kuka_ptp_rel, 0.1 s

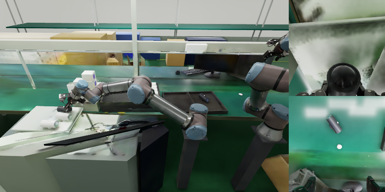R joints 45 -127 110 -95 -71 -42, 373 -331 381, 50 -3 -87, -1 100 -5, 88. L joints 164 -27 45 -146 -83 -8, 116 1270 40, 5 63 -78, -100 8 0, 49. Camera -861 599 796, 85 4 -53, 5 -100 0

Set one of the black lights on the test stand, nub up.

L: GRIP(8.6)
